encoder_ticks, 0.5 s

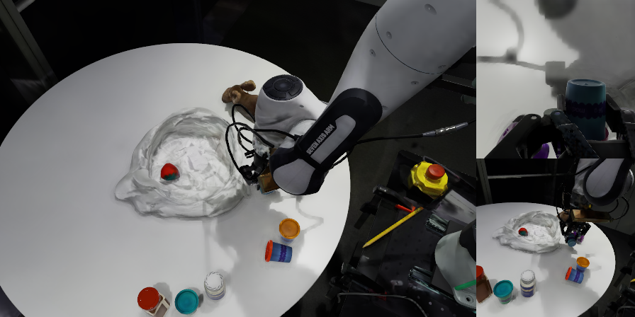R joints 12 21 -6 -141 8 164 39, 477 41 61, 2 1 -100, 65 76 2, 43. Camera 304 468 866, 28 -47 -84, -86 -51 0
2185,2285,1978,440,2135,3918,2488,43

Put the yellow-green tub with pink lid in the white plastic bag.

2213,2242,1949,413,2104,3890,2518,3
